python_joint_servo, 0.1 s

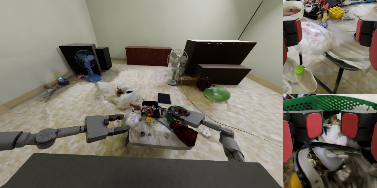R joints 123 -72 -46 -32 60 72 -107, 758 -363 36, 72 57 -39, 62 -79 0, 5. L joints -102 -18 165 -123 68 10 -105, 520 155 148, 50 -71 -50, -84 -55 -5, 106. Torso joints 93. Base. Camera 133 3 775, 79 2 -62, 3 -100 1
right.servo_j([2.153, -1.261, -0.809, -0.554, 1.045, 1.264, -1.869])
right.gripper.move(0.005)
left.servo_j([-1.788, -0.317, 2.886, -2.153, 1.185, 0.181, -1.834])
left.gripper.move(0.106)
torso.move(0.093)
base.move(0.000, 0.000, 0.000)

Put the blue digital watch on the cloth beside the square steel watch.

right.servo_j([2.151, -1.261, -0.809, -0.558, 1.047, 1.265, -1.870])
